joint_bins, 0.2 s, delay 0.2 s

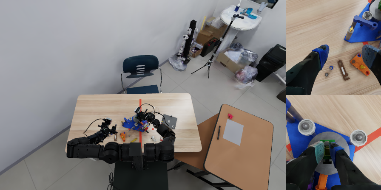R joints 40 16 -58 59 36 20 -30, 380 31 108, 38 59 -71, 84 -55 -1, 7. L joints 32 -99 16 120 -82 14 -8, 269 219 205, 72 -27 -64, -35 -94 0, 50. Camera -172 -30 1359, 53 0 -85, -1 -100 -1

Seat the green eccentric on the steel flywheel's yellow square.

128 127 127 124 126 129 132 0 128 128 128 128 128 128 128 139
